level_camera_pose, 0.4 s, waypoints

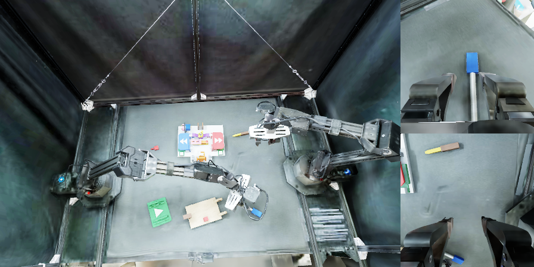R 247 884 377, 0 100 -1, 100 0 3, 41. L 189 980 150, 62 69 -37, -53 1 -85, 31. Camera 1036, -2 90 43, 100 2 0
R562721344500600499600500503041 L547745288562569463447501415031

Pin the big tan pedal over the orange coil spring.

R562721344500600499600500503040 L547748288561570463449500414032
